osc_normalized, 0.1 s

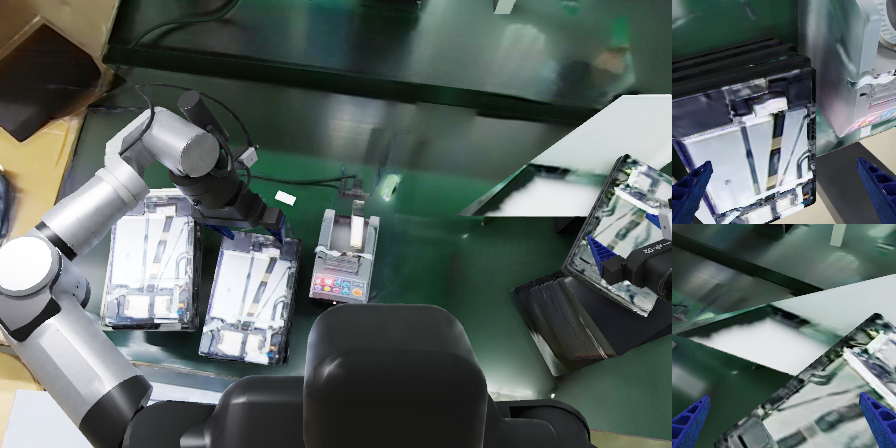R 337 -423 336, 74 30 -60, 37 -93 -1, 103. L 360 170 198, -19 -33 -92, -18 -91 36, 103. Camera 45 24 1242, 31 0 -95, 1 -100 0

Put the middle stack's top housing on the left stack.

[0.000, 0.000, 0.000, 0.000, 0.000, 0.000, -1.00, 0.031, 0.053, 0.018, 0.068, -0.005, 0.024, -1.00]
